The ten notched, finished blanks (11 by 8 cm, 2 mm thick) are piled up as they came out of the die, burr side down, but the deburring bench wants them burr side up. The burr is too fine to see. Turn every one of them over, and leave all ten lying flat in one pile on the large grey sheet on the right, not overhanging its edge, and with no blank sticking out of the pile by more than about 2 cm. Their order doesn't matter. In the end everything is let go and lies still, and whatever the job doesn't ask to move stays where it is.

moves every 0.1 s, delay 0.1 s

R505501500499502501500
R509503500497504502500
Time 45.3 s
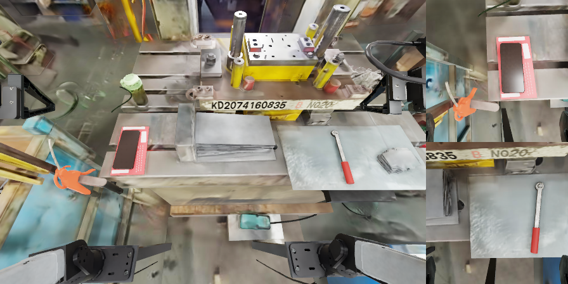C561 R586566306499590543600501500098 L409564303500588548600500500098

R522505500495509504500
R531506500494512505500
R545508500494519507500
R552511500494523508500
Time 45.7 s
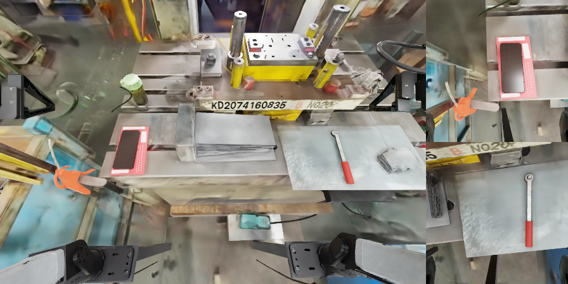C561 R593568306501592538599503490098 L409564303500588548600500500098

R563518501493528507500
R570524503492531506500
R573531505492532506500
R574535506493534505500
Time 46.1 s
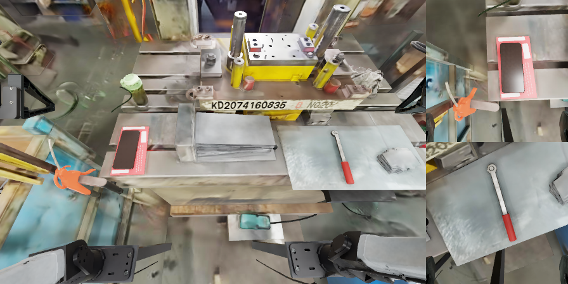C561 R616576306504596528590508458098 L409564303500588548600500500098

R571541505493534505500
R569545504493535505500
R566551503492536505500
R565557502492537505500
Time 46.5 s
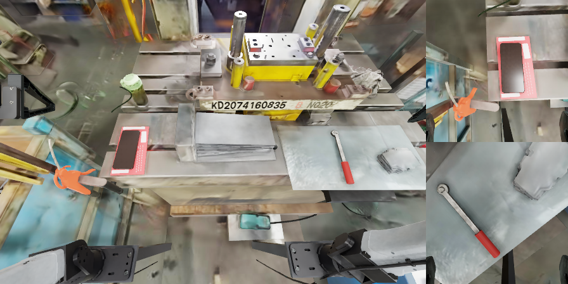C561 R636590306505599517573508432098 L409564303500588548600500500098

R558560501492535505500
R554560501492534504500
R544552501493529503500
R536544501494525502500
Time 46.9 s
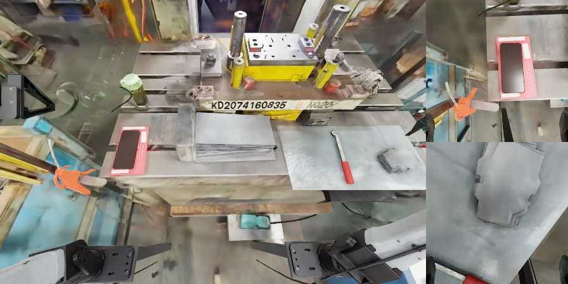C561 R657613306501600504541503409098 L409564303500588548600500500098

R524529499496519501500
R516519498497514501500
R505507498498508501500
R497500499498503502500
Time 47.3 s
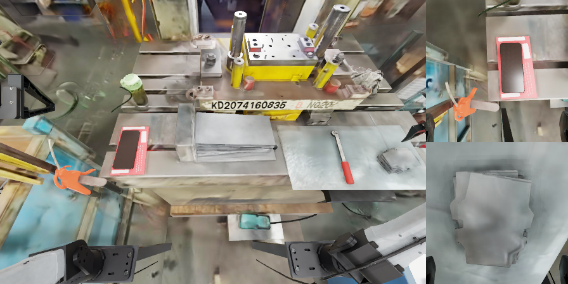C561 R664624307499600500525500403098 L409564303500588548600500500098

R495498498498501502500
R495498498
R496499497
R497499497
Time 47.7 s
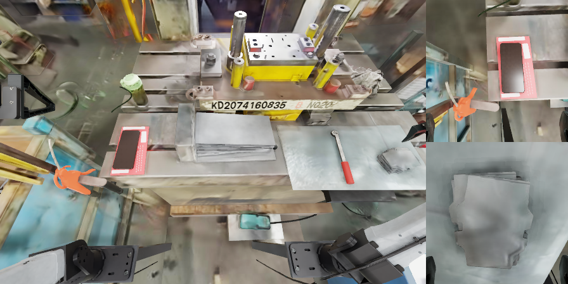C561 R664624307499600500523500403098 L409564303500588548600500500098

R497499497
R497498498
R496498498
R496499498
R497499498
R497499497
R497499497
R497499498
R496499498
R497506500
R497514502
R497522503498500502500
R496529504498499502500
R496527503498499503500
R496520503498499502500
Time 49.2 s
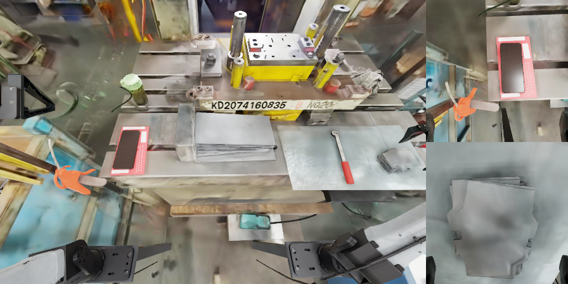C561 R665627307499600500523500403098 L409564303500588548600500500098

R497513502
R495510501
R494509500498499502500
R494508499498499503500
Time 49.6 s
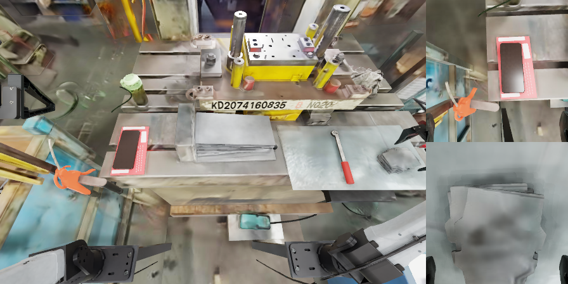C561 R665631308500600500523500403098 L409564303500588548600500500098

R494507499498499503500
R494507499498500503500
R494508499498500503500
R494508499498500503500
R494509499498499503500
R494509498497499503500
R493513498497499503500
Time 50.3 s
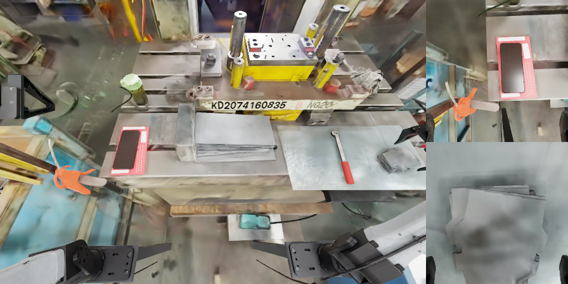C561 R665631308500600501524501403098 L409564303500588548600500500098

R493518498497500503500
R493524498497500503500
R494527499498499503500
R495528499498499503500
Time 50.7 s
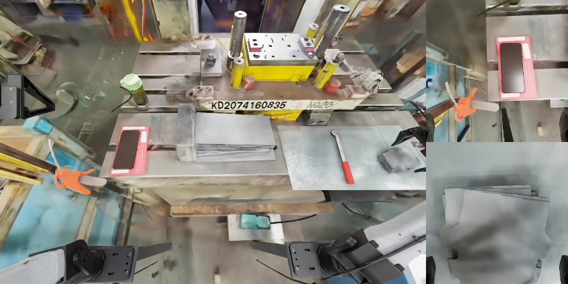C561 R665634308499600500524500403098 L409564303500588548600500500098

R496527500498499502500
R496524500
R496522500
R496516500
